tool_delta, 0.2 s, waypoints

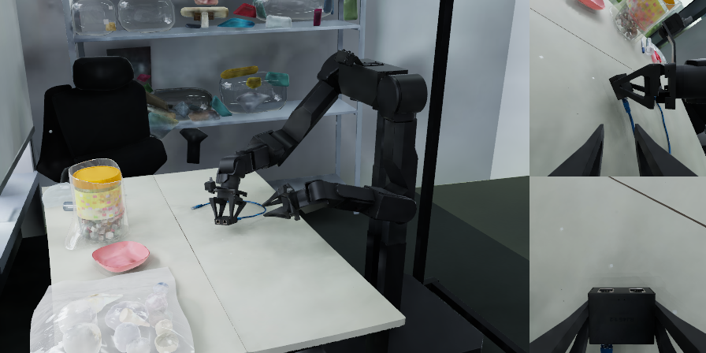R -123 740 1642, -12 87 -49, -81 20 56, 56. L 6 694 1608, -92 37 15, -15 -68 72, 30. Camera 787, 0 34 94, 100 0 0

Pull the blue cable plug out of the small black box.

R496499494509508516488 L490508513500498500499
